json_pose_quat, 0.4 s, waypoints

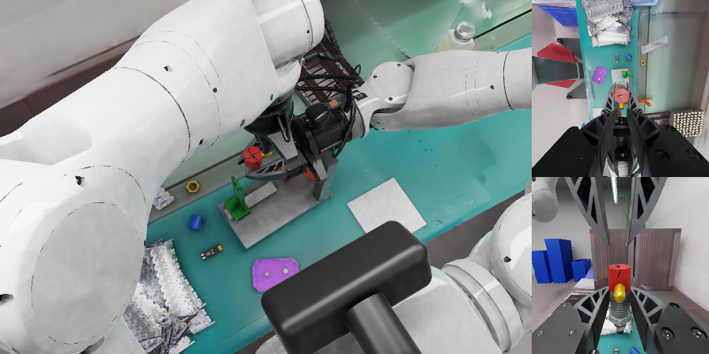R 320 -45 303, 0 100 1, 100 0 0, 24. L 319 -66 383, 0 0 -100, 100 -1 0, 24. Camera 37 84 1071, 31 -17 -93, -48 -88 0
{"right": {"position": [0.320, -0.045, 0.303], "rotation": [0.505, -0.496, -0.497, -0.502], "gripper": 0.024}, "left": {"position": [0.319, -0.066, 0.383], "rotation": [0.000, 0.710, 0.704, 0.001], "gripper": 0.024}}

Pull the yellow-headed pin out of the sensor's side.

{"right": {"gripper": 0.000}, "left": {"position": [0.319, -0.073, 0.338], "rotation": [-0.003, 0.707, 0.708, -0.004]}}
